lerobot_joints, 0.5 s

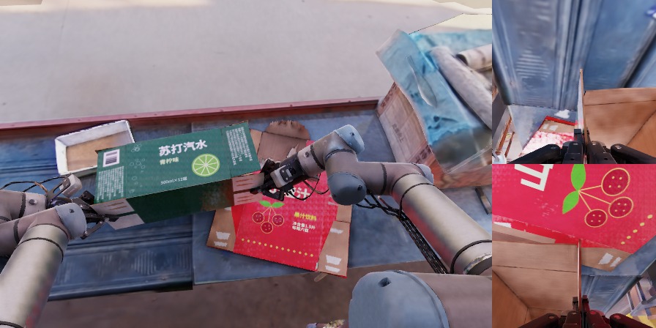R joints 83 -85 123 -113 -42 -108, 435 -32 157, -8 76 -64, -100 -8 2, 3. L joints 106 -91 128 -120 -134 99, 384 363 165, 11 -70 -70, 99 16 -2, 3. Camera 60 25 995, 48 -4 -87, -8 -100 0
{"right_j1.pos": 83.0, "right_j2.pos": -84.9, "right_j3.pos": 123.0, "right_j4.pos": -113.1, "right_j5.pos": -42.3, "right_j6.pos": -107.5, "right_grip.pos": 3, "left_j1.pos": 105.8, "left_j2.pos": -90.9, "left_j3.pos": 127.5, "left_j4.pos": -119.9, "left_j5.pos": -134.3, "left_j6.pos": 99.1, "left_grip.pos": 3}

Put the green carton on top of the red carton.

{"right_j1.pos": 77.0, "right_j2.pos": -88.8, "right_j3.pos": 126.4, "right_j4.pos": -110.2, "right_j5.pos": -42.9, "right_j6.pos": -111.2, "right_grip.pos": 0, "left_j1.pos": 99.8, "left_j2.pos": -89.8, "left_j3.pos": 127.5, "left_j4.pos": -123.5, "left_j5.pos": -134.5, "left_j6.pos": 95.4, "left_grip.pos": 0}
